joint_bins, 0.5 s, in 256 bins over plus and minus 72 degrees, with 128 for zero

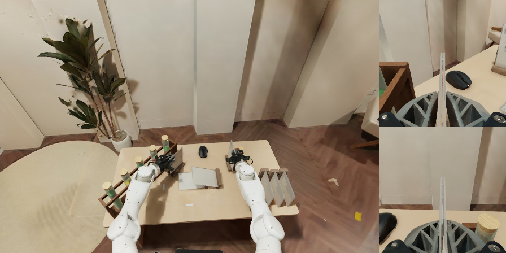R joints -33 -68 42 -37 51 10 -1, 774 -242 180, 94 11 -33, 11 -99 -1, 6. L joints 35 -63 -42 -41 -42 4 -31, 717 159 178, 76 -58 -30, -62 -79 -4, 6. Camera -59 8 1243, 71 3 -71, 3 -100 -2

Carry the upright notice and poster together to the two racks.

128 127 128 130 128 127 129 0 128 127 128 130 128 127 128 0
